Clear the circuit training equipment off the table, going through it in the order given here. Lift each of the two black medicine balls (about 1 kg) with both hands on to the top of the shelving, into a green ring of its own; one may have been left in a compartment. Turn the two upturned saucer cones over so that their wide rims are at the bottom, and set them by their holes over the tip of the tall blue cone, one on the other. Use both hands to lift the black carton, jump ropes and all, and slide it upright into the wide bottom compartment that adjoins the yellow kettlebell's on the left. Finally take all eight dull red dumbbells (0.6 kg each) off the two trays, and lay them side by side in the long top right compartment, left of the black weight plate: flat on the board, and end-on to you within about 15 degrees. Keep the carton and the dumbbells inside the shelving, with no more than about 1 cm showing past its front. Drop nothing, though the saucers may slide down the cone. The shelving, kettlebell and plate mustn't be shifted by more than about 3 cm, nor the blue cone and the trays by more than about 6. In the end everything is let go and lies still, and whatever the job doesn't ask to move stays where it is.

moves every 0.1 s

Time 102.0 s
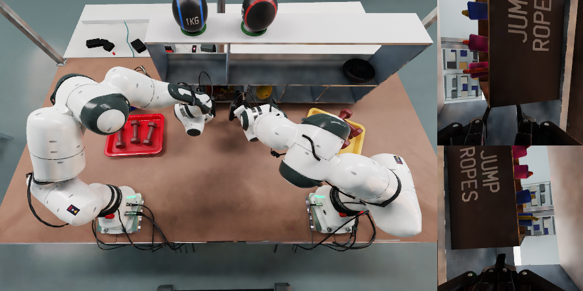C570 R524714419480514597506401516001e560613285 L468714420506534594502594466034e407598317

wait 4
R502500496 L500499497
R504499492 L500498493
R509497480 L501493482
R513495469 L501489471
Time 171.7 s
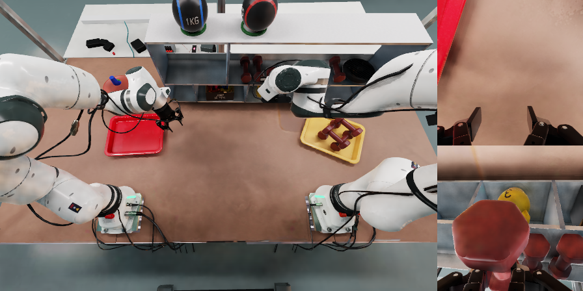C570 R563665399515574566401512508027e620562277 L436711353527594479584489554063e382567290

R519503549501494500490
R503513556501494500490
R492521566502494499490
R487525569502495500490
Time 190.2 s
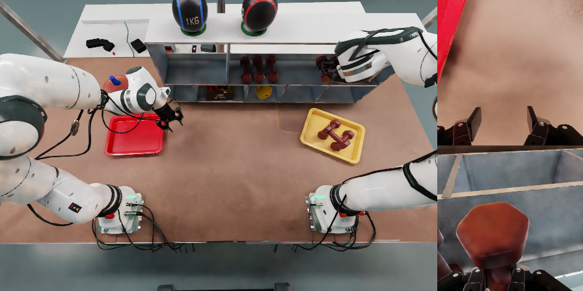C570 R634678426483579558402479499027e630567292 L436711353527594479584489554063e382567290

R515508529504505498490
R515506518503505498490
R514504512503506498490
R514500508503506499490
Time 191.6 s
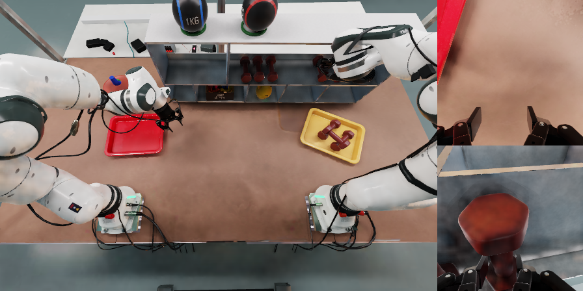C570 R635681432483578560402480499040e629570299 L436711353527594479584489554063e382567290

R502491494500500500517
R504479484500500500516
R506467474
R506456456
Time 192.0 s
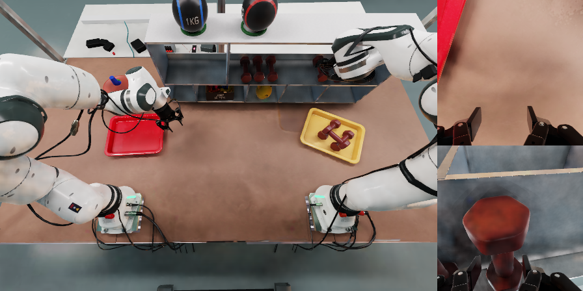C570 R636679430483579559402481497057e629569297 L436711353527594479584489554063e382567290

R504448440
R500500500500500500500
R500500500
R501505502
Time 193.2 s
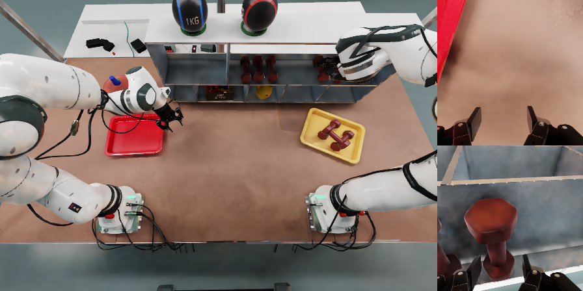C570 R634674426482578560402481495056e629566291 L436711353527594479584489554063e382567290

R507474422499501500500
R511471416499500499500
R529476432497497498520
R546483450496493497520
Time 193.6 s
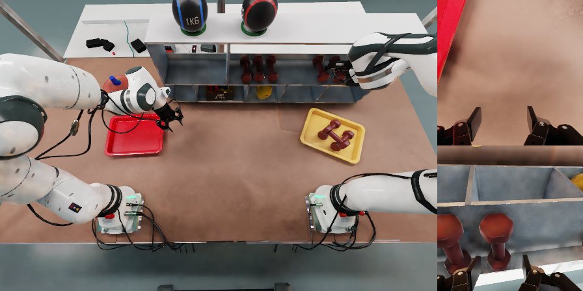C570 R636664410481578560402484491063e631561272 L436711353527594479584489554063e382567290

R567496474494486495520
R580507491494480492508
R578519497494470489500
R572527499495463487500
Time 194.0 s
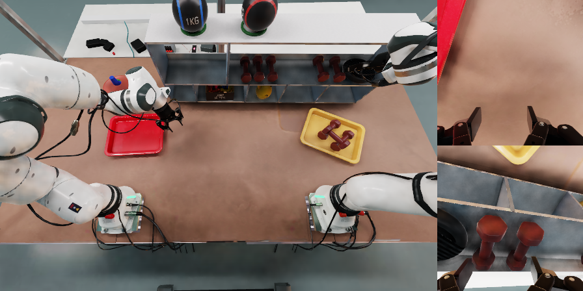C570 R656661404473581552406490467076e635560269 L436711353527594479584489554063e382567290

R554538493495457486500
R541545486496454486500
R523548476497452487500
R511547468498452488500
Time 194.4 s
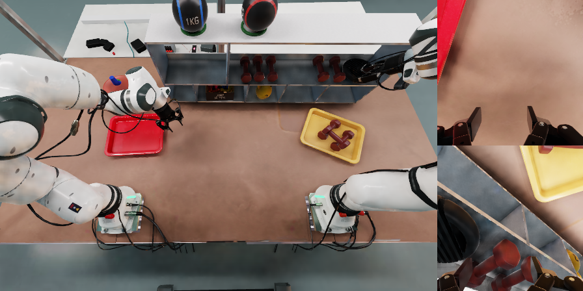C570 R667669400463586536432501426076e639562279 L436711353527594479584489554063e382567290

R498544458500451490500
R489541452500451492500
R481537446501451493500
R476536442501451494500
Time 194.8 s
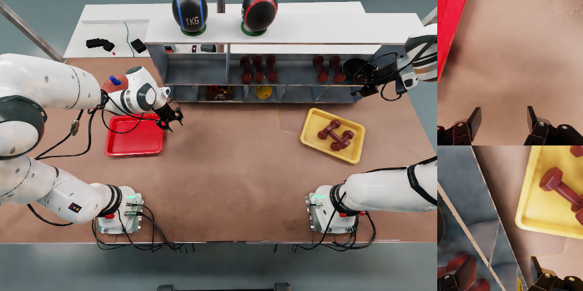C570 R662679388456588516479508402076e640564283 L436711353527594479584489554063e382567290

R470535439501451495500
R463534437500450496500
R460530437500450496500
R459526437500449497500
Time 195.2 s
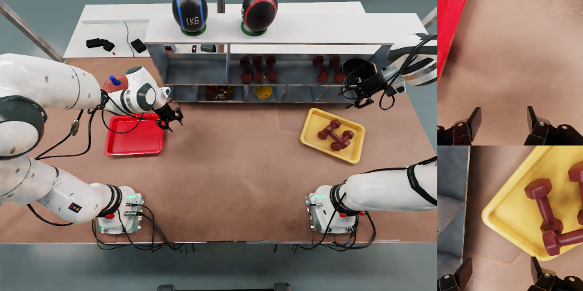C570 R652688373457590494533510406076e639564283 L436711353527594479584489554063e382567290

R460521438500449498500
R461517438499450499500
R465513440499450499500
R469512442498450499500
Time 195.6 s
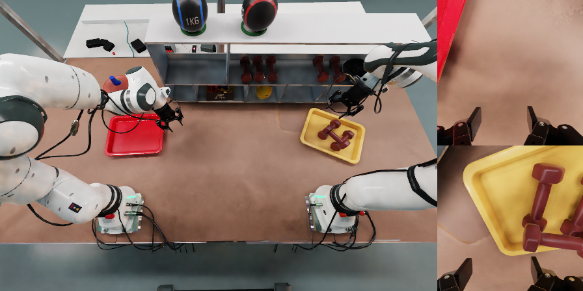C570 R640693359466590472577509436076e636563283 L436711353527594479584489554063e382567290

R477509447496450500500
R483507452494450500500
R491506458493450501500
R496505462492450501500
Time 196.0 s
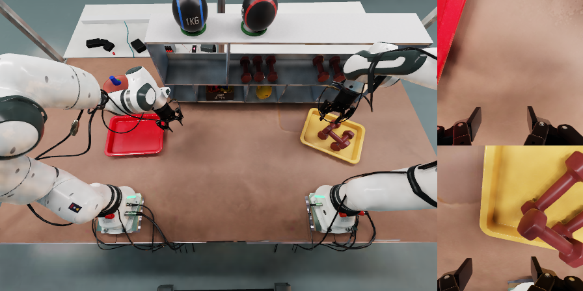C570 R633694348485588455598509484076e633563283 L436711353527594479584489554063e382567290

R511504472489450500500
R523503480487450499500
R539503492485451498500
R549503502483453498500
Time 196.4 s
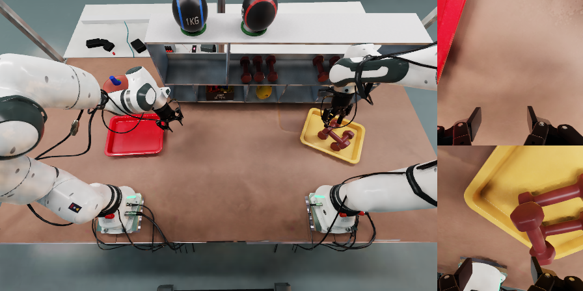C570 R639692343512583445593510535076e630564285 L436711353527594479584489554063e382567290

R548513501484461498500
R543523497486470498500
R530528491490481498500
R520528488494489498500
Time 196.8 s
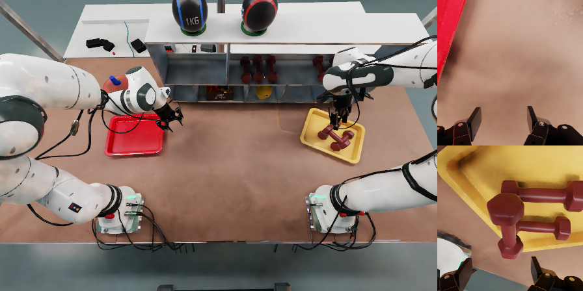C570 R650696343529576442580514559076e629566292 L436711353527594479584489554063e382567290

R512522491497495499500
R508515492499497499500
R507510492
R507508493
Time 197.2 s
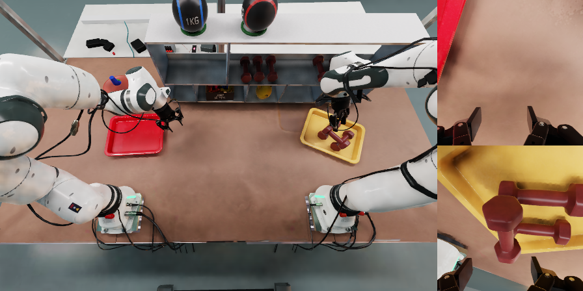C570 R651699342531575441578515560076e629568294 L436711353527594479584489554063e382567290

R507508493
R506508493
R505507492
R504506493
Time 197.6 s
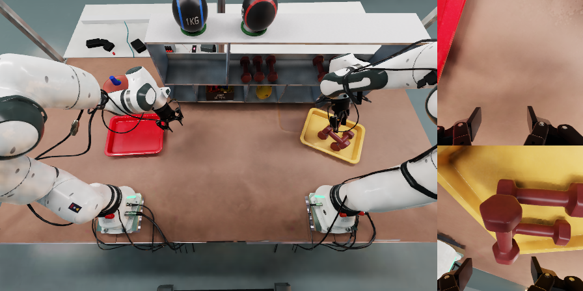C570 R652700341532574442578515561077e629568294 L436711353527594479584489554063e382567290

R502503496
hold
hold
R499498501
R499498501
R499498501
R499498501
R499498501
R500498501
R500498501
R500498501
R500498501
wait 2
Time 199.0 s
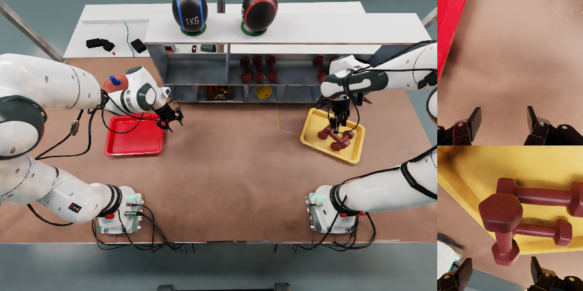C570 R653701341532575442577515562077e629568294 L436711353527594479584489554063e382567290

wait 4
R501504498
R501508496
R503518491499499499500
R505527486
R506532483
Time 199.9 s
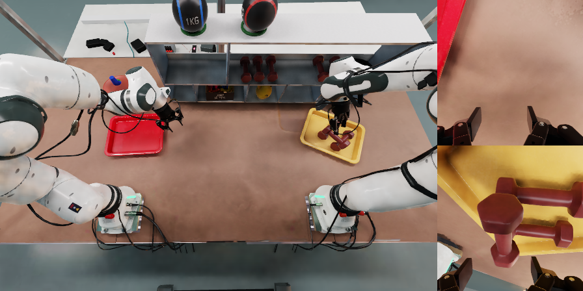C570 R653702340533575442577515562077e630567294 L436711353527594479584489554063e382567290

R507534482
R508531483
R508528485
R507522488
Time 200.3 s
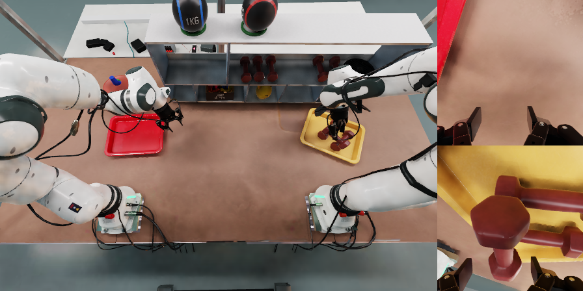C570 R655709335533575442576515563077e630568296 L436711353527594479584489554063e382567290

R506518490
R504514493
R503512495
R503511496
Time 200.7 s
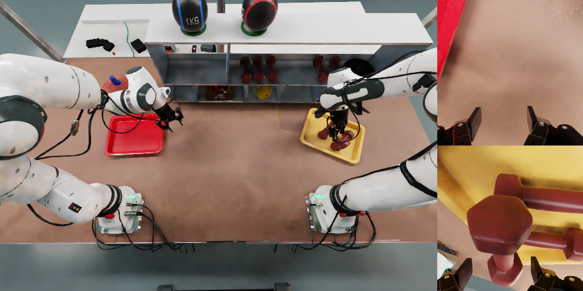C570 R655711334533575442576515563077e630569296 L436711353527594479584489554063e382567290

R503510497
R502509497
R502507498
R500503499499500499460
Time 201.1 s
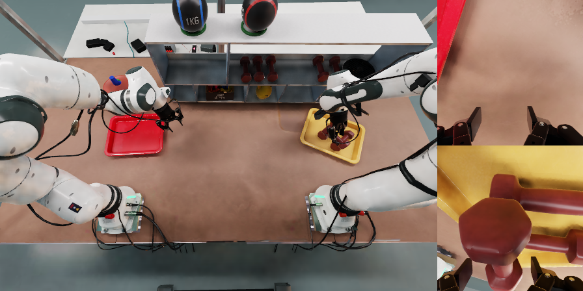C570 R656714333533574441577515562076e630570298 L436711353527594479584489554063e382567290

R499501500500500500460
R499498502500500500460
R499498502500500500460
R499497502500500500460
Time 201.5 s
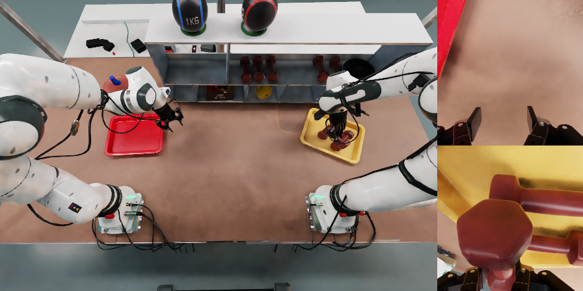C570 R656714332533574441577515562031e630570298 L436711353527594479584489554063e382567290

R499497502500500500464
R499498501500500500474
R499498501500500500474
R499498501500500500474
R499498501
R499498501
R499498501
R499498501
R499493501
R499488501
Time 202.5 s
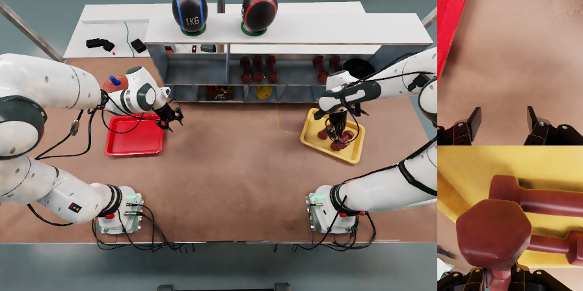C570 R656714333534574442577514563027e630570298 L436711353527594479584489554063e382567290

R499475501
R500463498
R501460496
R500462495
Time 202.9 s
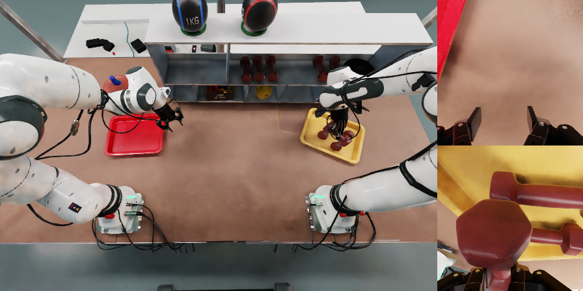C570 R656709334535573442577514563027e630569296 L436711353527594479584489554063e382567290

R500471493
R500480492
R500487491
R500491490498500503490
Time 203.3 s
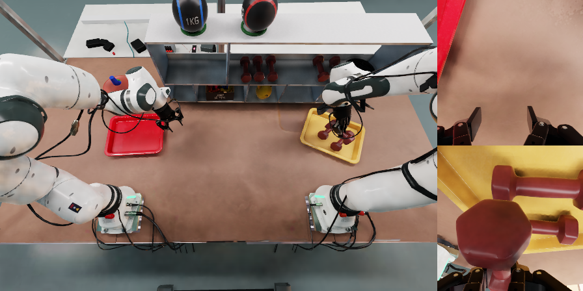C570 R656704335535574442577512562027e630567292 L436711353527594479584489554063e382567290

R500492490498500503490
R500493491
R499494493
R499496495
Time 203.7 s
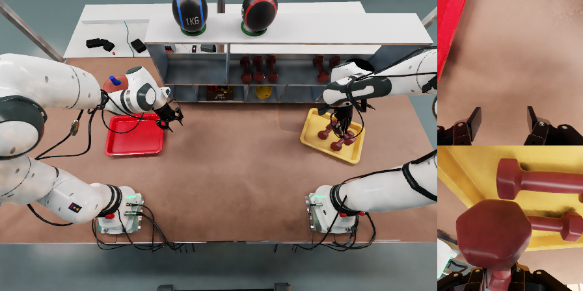C570 R656703333534573441577514562027e630566291 L436711353527594479584489554063e382567290

R500497497
hold
hold
R500502501
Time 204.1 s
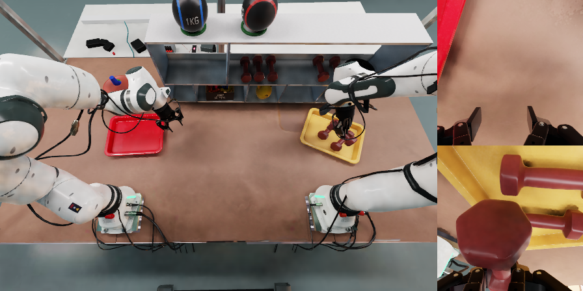C570 R656702332533574441577515562027e631565289 L436711353527594479584489554063e382567290

R500502502
R499502502
R499502502
R500500508501495501490
R500497514503490502490
R499490531506477504490
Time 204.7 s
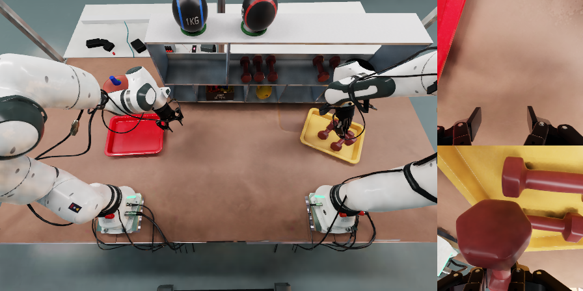C570 R656702334533575443574517565027e631565288 L436711353527594479584489554063e382567290

R500483545510465506490
R497475556512456507490
R494470559513451507490
R489467557512448506490
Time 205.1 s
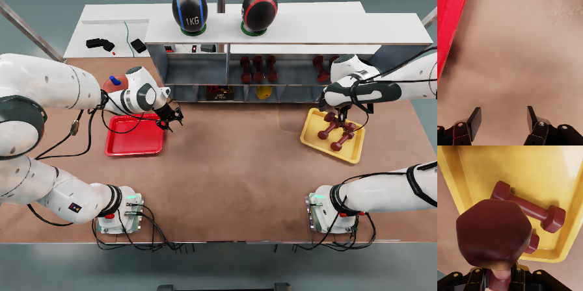C570 R655697350545583467540514591027e630563282 L436711353527594479584489554063e382567290

R486467555511447505490
R481467553510447503490
R477467552509446502490
R472467550508446499490
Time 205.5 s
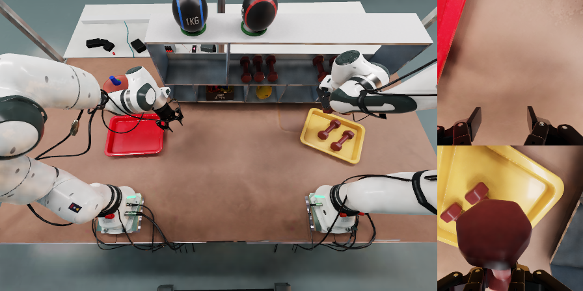C570 R651688367549587501487507599027e631560271 L436711353527594479584489554063e382567290

R468466548507446498490
R463466545507446496490
R459465543506446495490
R456464539506446493490
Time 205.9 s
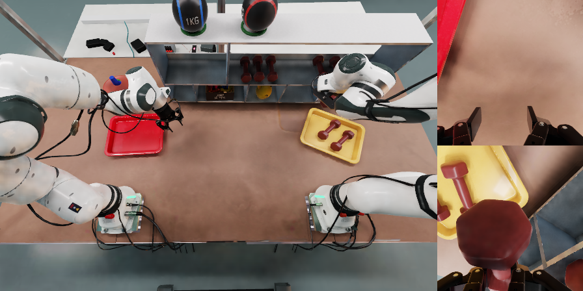C570 R641679381543585531438503578027e632560263 L436711353527594479584489554063e382567290

R455464536507446492490
R453463531507446490490
R451464527507447490490
R452468527507451490490
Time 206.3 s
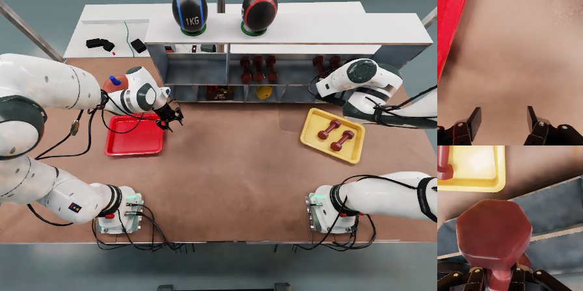C570 R629670391528579554407508536027e633559259 L436711353527594479584489554063e382567290

R454472529507456490490
R466487541506468493490
R476498554504478495490
R484512570502487497490
